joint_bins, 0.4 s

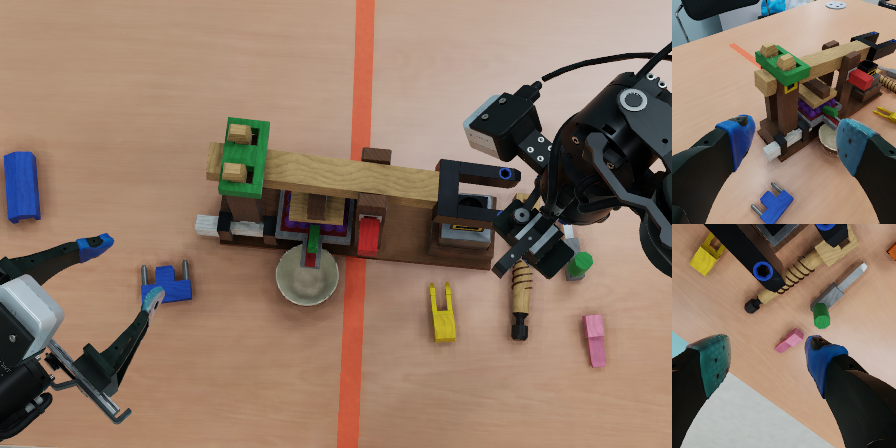R joints 51 44 -68 86 65 9 -81, 272 -165 147, -6 5 -100, 72 -69 -8, 43. L joints 32 -68 26 96 -34 -7 -41, 216 172 196, 73 -65 -21, -68 -73 -6, 51. Camera 44 4 914, 29 1 -96, 3 -100 0

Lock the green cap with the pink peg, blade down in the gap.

121 130 117 102 136 96 135 121 128 128 128 128 128 128 128 138
